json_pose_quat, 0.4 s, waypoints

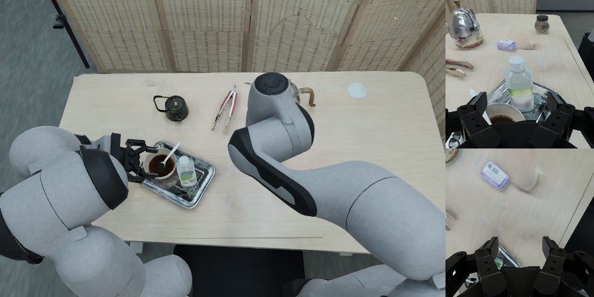R 386 -39 273, 0 -1 -100, -93 -37 0, 60. L 406 285 150, 10 -87 -48, -99 -11 -1, 80. Camera -32 53 1140, 45 1 -89, 2 -100 0
{"right": {"position": [0.386, -0.039, 0.273], "rotation": [0.004, 0.828, -0.561, 0.001], "gripper": 0.060}, "left": {"position": [0.406, 0.285, 0.150], "rotation": [0.339, 0.637, -0.576, 0.384], "gripper": 0.080}}

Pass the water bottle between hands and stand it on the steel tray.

{"right": {"rotation": [0.003, 0.827, -0.562, 0.001]}, "left": {"position": [0.402, 0.285, 0.158], "rotation": [0.358, 0.637, -0.573, 0.370]}}
